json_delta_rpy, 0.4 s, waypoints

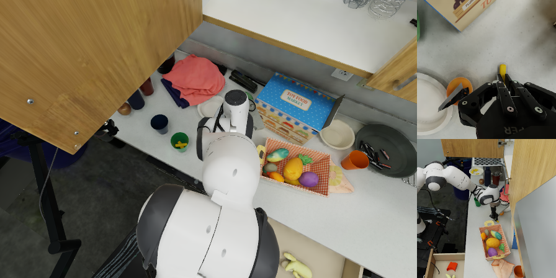R 659 188 206, 14 -10 -99, -58 -81 0, 12. Camera 279 62 1053, 31 24 -92, 61 -79 0

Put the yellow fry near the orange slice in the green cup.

{"arm": {"position": {"x": -36.6, "y": 33.3, "z": 61.9}, "rotation": {"roll": 1.2, "pitch": 1.9, "yaw": -0.1}, "grip": 0.00}}
